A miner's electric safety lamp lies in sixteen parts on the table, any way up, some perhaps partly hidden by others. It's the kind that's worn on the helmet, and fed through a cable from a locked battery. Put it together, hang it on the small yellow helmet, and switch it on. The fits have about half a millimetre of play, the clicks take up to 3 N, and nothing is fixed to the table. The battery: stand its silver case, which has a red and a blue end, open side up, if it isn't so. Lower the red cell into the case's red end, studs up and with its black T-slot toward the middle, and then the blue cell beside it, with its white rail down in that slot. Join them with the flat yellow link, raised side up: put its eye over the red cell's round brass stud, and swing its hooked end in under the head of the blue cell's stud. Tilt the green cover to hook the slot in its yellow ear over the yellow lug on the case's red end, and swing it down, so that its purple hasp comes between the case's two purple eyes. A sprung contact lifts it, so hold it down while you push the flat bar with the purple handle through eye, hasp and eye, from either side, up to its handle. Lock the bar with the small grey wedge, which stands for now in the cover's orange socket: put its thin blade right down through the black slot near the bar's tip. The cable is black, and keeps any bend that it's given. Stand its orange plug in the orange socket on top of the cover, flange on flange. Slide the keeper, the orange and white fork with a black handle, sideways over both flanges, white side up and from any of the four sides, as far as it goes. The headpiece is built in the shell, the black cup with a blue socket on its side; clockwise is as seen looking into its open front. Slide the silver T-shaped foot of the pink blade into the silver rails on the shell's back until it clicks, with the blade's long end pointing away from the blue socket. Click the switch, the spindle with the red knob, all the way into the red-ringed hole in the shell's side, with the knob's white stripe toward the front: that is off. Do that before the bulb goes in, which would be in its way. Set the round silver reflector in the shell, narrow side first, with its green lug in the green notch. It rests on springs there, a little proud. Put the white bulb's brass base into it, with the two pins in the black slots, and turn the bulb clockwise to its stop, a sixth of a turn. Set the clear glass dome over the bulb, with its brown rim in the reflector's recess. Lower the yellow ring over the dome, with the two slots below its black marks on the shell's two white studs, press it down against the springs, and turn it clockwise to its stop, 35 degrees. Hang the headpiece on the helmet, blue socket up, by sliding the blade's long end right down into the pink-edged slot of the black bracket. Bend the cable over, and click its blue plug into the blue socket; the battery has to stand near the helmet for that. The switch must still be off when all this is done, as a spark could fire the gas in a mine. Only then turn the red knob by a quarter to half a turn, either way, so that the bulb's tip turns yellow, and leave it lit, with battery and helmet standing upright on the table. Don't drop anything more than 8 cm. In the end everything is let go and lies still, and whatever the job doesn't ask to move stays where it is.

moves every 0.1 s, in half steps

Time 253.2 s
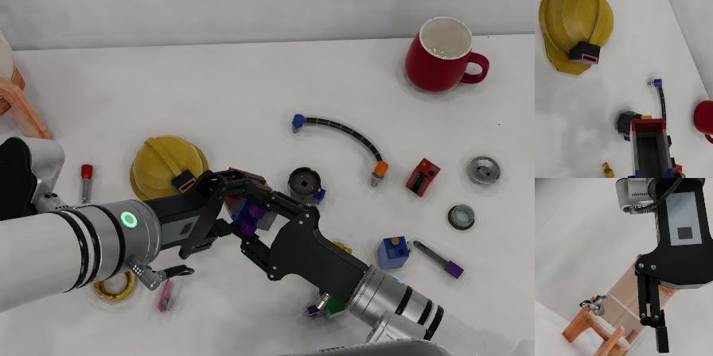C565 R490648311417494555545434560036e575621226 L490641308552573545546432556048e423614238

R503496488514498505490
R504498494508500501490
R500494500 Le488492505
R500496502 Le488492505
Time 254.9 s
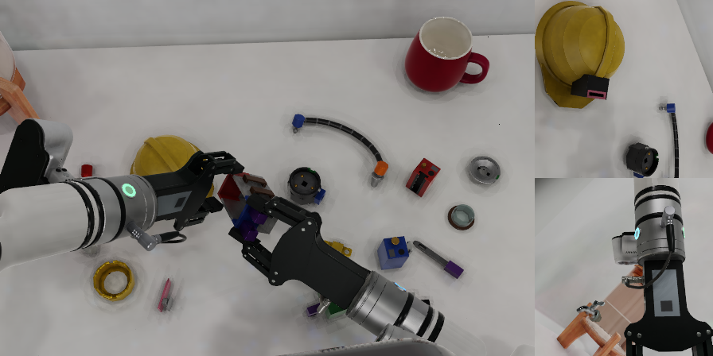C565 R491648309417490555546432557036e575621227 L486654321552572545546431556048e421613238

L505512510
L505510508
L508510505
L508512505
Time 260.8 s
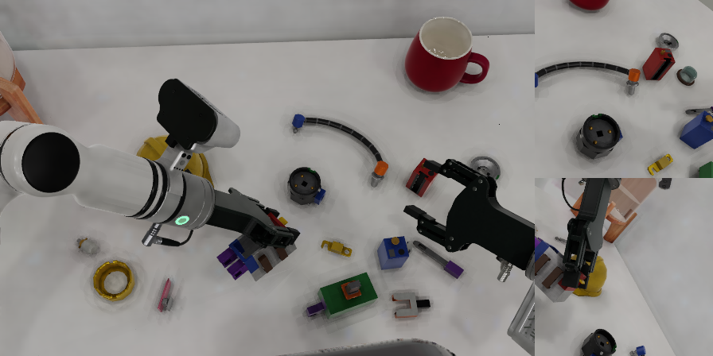C565 R542655321435537566531434568051e613597223 L503670313562578510555466423036e424600260

L513512491517534511490
L511514491515534511490
L514512493515532511490
L514512493515532511490
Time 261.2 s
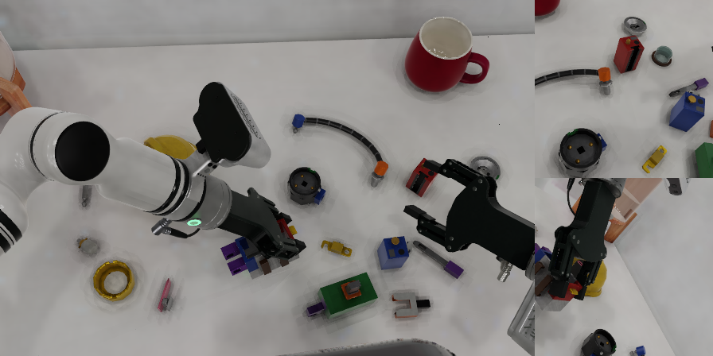C565 R541655321435537566531434568051e613597223 L506673312558581505536480409036e428599263

L512514493517534511490
L512516493517534511490
L511518491515532511490
L512522493515532511490
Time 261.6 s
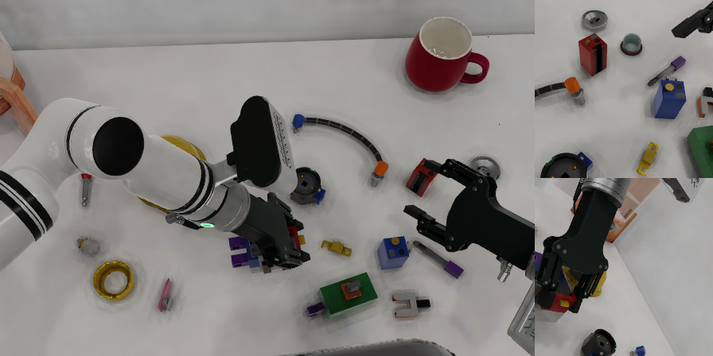C565 R541655321435537566531434568051e613597223 L508676310553585502513494401036e432597267

L510524493515530509490
L508516497508518505490
L502514500504508504490
L500516502
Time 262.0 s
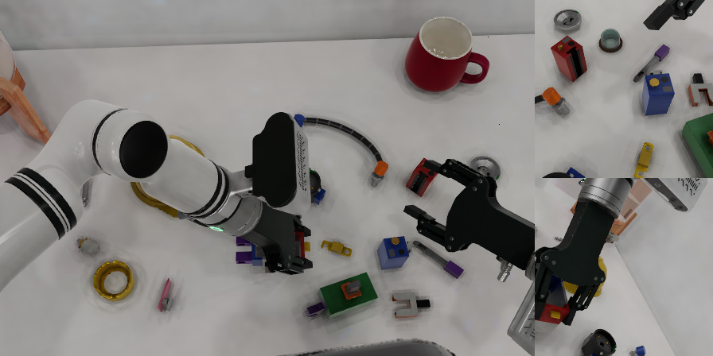C565 R541655321435537566531434568051e613597223 L510680309550586501501500400036e436597268

L498518500
L498518500e504494506
L498516500e504494506
L496512504
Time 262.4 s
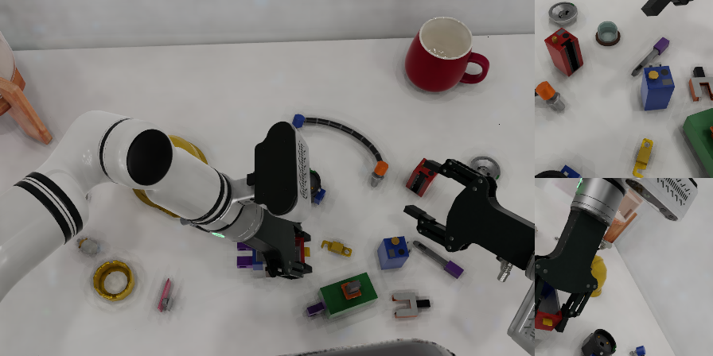C565 R541655321435537566531434568051e613597223 L510683309550587500501500400036e437597268

L498510504
L500506500
hold
hold
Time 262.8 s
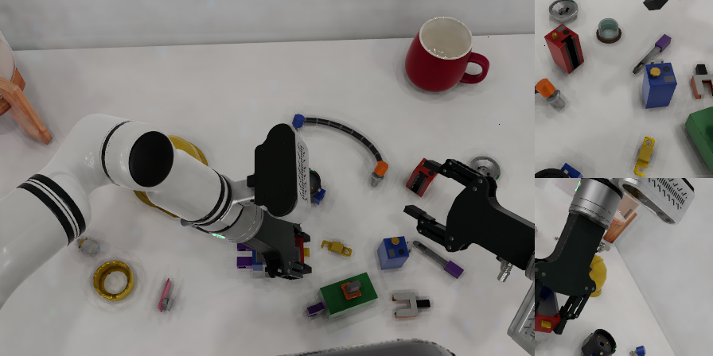C565 R541655321435537566531434568051e613597223 L510684309550587501501500400036e437598268

hold
L496506502500502502490
L496510504
L498510502
L500508500
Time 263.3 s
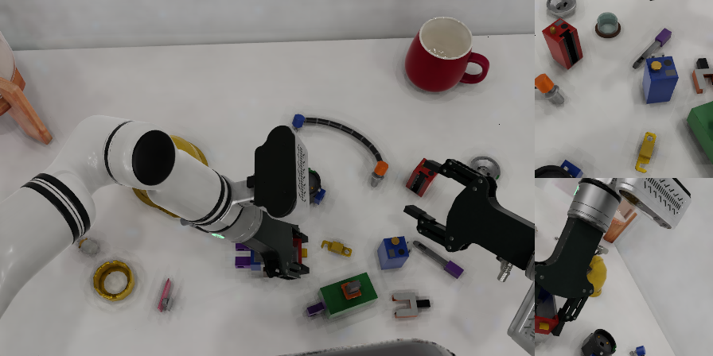C565 R541655321435537566531434568051e613597223 L509686309549587500500500400036e439598268

L500508500
L500504500
hold
hold
hold
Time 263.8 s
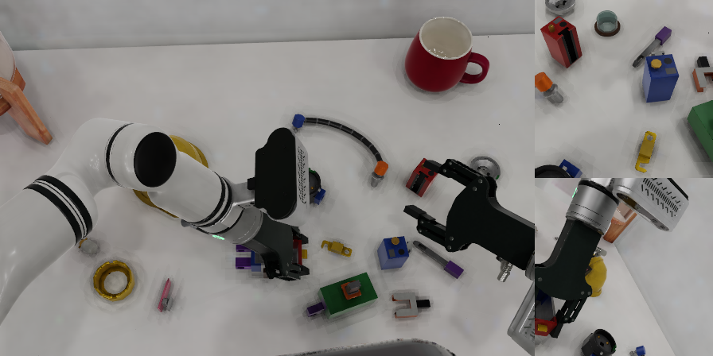C565 R541655321435537566531434568051e613597223 L509687309549587500500500400036e439598268

L500500502500498500516
L500500502500498500516
L498500500500500502513
hold
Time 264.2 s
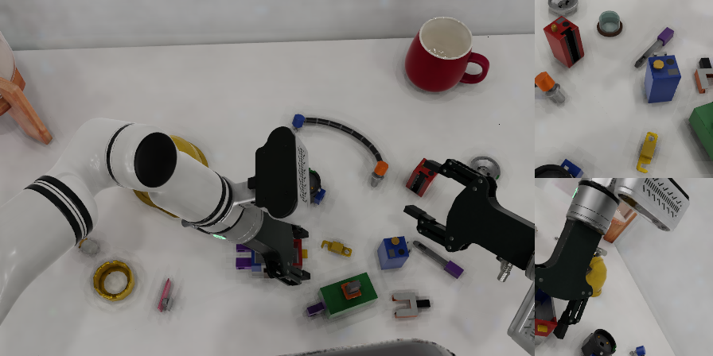C565 R541655321435537566531434568051e613597223 L510686310549587500501500400051e439598268

hold
hold
hold
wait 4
R516500527502508498494 L488480499
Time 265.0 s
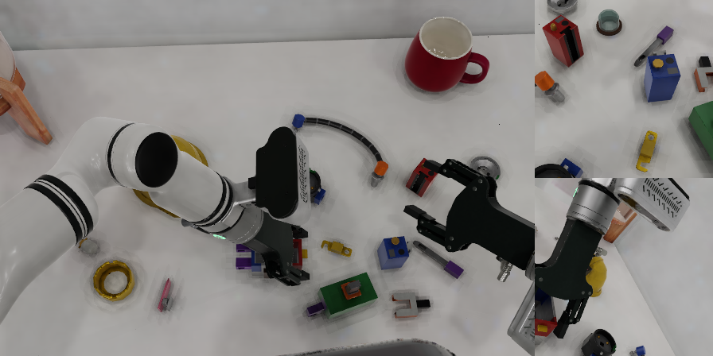C565 R542655322435537567532434568051e613597224 L509686309549587500500500400051e438598268

R534502552502516496494 L476460500
R525502540502512496500 L478470502
R523502538502510498500 L474480500
R532504552502514496500 L468478496500500498500
